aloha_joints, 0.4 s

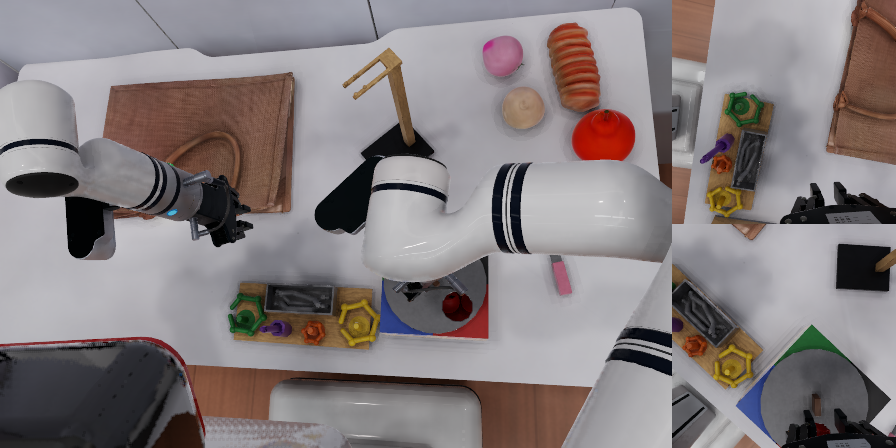R joints 64 73 -154 -109 -105 -70 219, 247 -170 132, 1 0 -100, 70 -72 0, 26. L joints -68 -81 137 96 -76 -77 -177, 318 85 180, 8 -12 -99, 97 23 5, 17. Camera 134 -204 831, 25 23 -94, 5 -97 -22
[-1.194, -1.414, 2.397, 1.671, -1.333, -1.351, -3.084, 0.32, 1.119, 1.267, -2.691, -1.902, -1.830, -1.220, 3.819, 0.48]

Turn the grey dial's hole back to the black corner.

[-1.193, -1.405, 2.390, 1.663, -1.350, -1.355, -3.073, 0.32, 1.109, 1.282, -2.701, -1.890, -1.849, -1.211, 3.817, 0.50]
